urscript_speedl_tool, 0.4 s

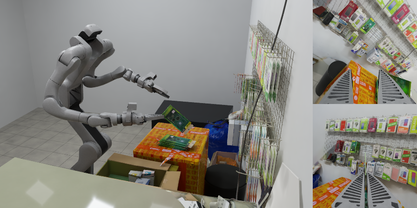R 33 671 1620, 99 -2 12, 12 -15 -98, 4. L 72 640 1954, 81 30 -49, -20 -65 -73, 75. Camera 855, 0 34 94, 100 0 0

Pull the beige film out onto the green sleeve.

speedl(in_tool([0.008, -0.038, 0.019, -0.12, 0.02, 1.49]), a=5) # right
rq_move(255) # right
speedl(in_tool([-0.014, 0.058, 0.112, -0.20, -0.21, -0.64]), a=5) # left
rq_move(129) # left
